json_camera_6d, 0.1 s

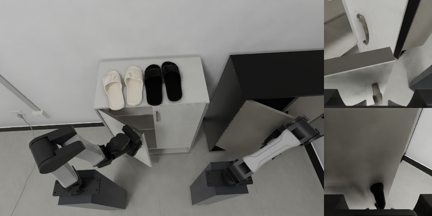R 651 197 1108, 61 -20 77, 68 63 -37, 38. L -129 190 986, 57 -20 80, 71 62 -35, 38. Camera 827, -1 -50 -87
{"right": {"position": [0.651, 0.197, 1.108], "rotation": [0.408, -0.752, -0.518, 0.682, 0.628, -0.374], "gripper": 0.038}, "left": {"position": [-0.129, 0.190, 0.986], "rotation": [0.420, -0.762, -0.493, 0.708, 0.615, -0.347], "gripper": 0.038}}

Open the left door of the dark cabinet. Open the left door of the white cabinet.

{"right": {"position": [0.641, 0.197, 1.105], "rotation": [0.430, -0.757, -0.492, 0.695, 0.625, -0.355], "gripper": 0.036}, "left": {"position": [-0.136, 0.195, 0.981], "rotation": [0.429, -0.757, -0.493, 0.694, 0.625, -0.357], "gripper": 0.036}}
